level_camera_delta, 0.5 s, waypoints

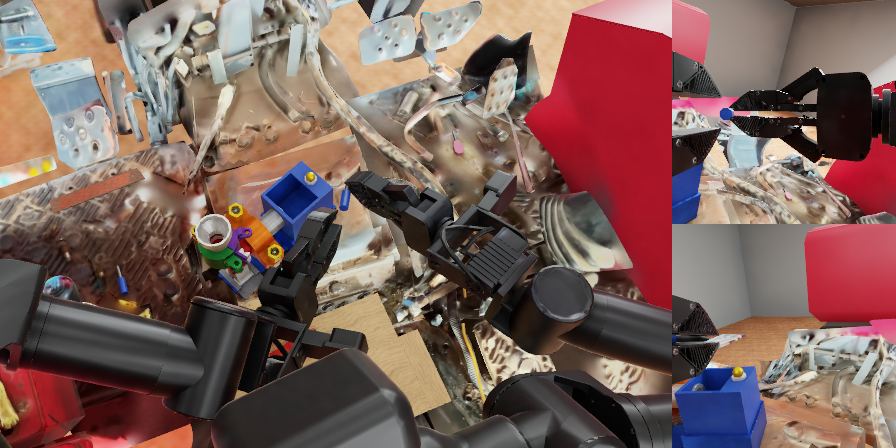R 32 851 482, -71 30 63, 18 95 -26, 5. L -10 839 410, 38 18 91, 17 95 -26, 28. Camera 1167, 0 90 44, 100 0 0

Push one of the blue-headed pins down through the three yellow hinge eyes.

R500500500500500500495 L513506526500500500500
